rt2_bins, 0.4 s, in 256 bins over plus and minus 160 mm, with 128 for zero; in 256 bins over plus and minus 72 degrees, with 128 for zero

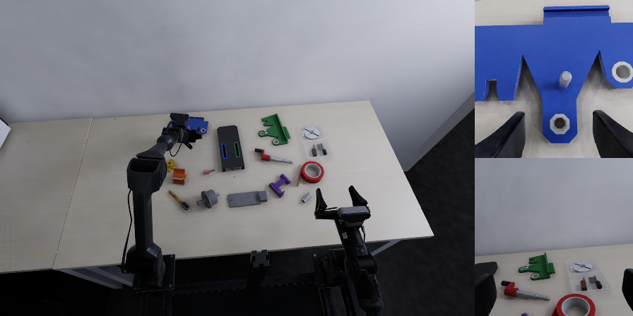R 183 -285 242, 100 9 -2, 8 -99 -6, 100. L 574 242 37, 60 -6 -80, -11 -99 -1, 54. Camera -173 20 1005, 54 0 -84, -2 -100 -1

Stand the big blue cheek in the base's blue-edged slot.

0 128 128 128 128 128 128 0 131 128 122 128 128 128 117
